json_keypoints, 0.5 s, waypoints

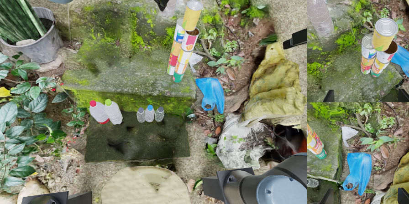R 376 -443 639, 47 1 -88, 2 -100 0, 88. L 541 -58 664, 36 -42 -83, -76 -65 0, 87. Camera 106 1 913, 43 -9 -90, -11 -99 5
{"right": {"points": [319.5, -443.3, 745.3, 374.7, -388.8, 639.1, 376.5, -496.4, 639.3]}, "left": {"points": [497.1, -7.3, 763.6, 500.0, -92.9, 664.0, 581.4, -23.4, 664.2]}}

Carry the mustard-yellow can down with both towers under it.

{"left": {"points": [540.1, -108.2, 763.9, 528.0, -194.3, 665.3, 621.2, -140.6, 665.7]}}
